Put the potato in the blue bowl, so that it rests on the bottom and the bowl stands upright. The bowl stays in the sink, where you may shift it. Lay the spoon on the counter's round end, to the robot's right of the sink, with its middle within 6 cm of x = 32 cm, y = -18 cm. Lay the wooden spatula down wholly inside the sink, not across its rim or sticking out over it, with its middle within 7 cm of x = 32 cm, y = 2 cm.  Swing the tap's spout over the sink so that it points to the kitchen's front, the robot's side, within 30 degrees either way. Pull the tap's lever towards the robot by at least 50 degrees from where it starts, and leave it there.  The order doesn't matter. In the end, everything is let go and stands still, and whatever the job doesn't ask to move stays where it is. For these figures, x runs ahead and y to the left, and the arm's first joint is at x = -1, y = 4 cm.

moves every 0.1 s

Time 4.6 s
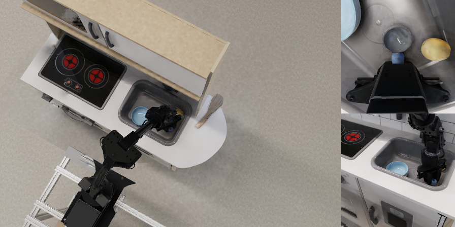C579 R501810304505599484413497451021

R499458508
R499454510
R499453510
R498468509502498499490
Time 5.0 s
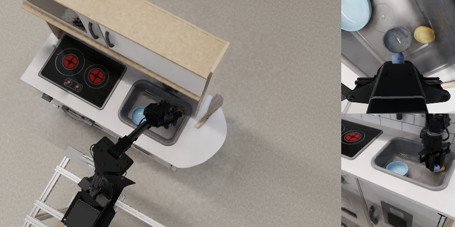C579 R501797305505599484412497454021

R498485507502498499490
R497493504
R497494503
R497494504
R498494504
R498495503
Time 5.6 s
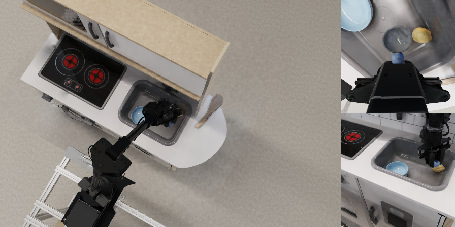C579 R501794306506599485412498452021

R499496502
R500498502
hold
hold
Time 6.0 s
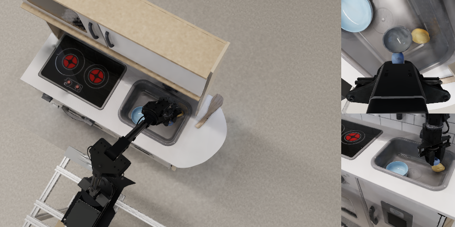C579 R501793306506599486412499452021

hold
hold
R510501489500503500490
R521501479500507500490
R527501473500510500490
